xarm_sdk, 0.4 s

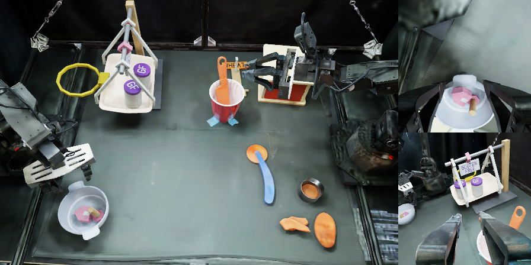R 89 -106 260, 25 96 -14, 94 -28 -20, 22. L -131 319 67, -2 0 -100, 48 -88 -1, 58. Camera -427 -3 812, 52 1 -85, 3 -100 0
right.set_servo_cartesian([89.4, -105.5, 260.0, -125.8, -75.8, 20.3])
right.set_gripper_position(302)
left.set_servo_cartesian([-130.7, 319.3, 67.3, -179.4, 0.8, 28.4])
left.set_gripper_position(794)

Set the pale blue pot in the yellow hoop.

right.set_servo_cartesian([89.3, -105.7, 259.9, -125.9, -75.7, 20.3])
right.set_gripper_position(305)
left.set_servo_cartesian([-130.7, 319.4, 56.4, -179.4, 0.7, 28.3])
left.set_gripper_position(793)
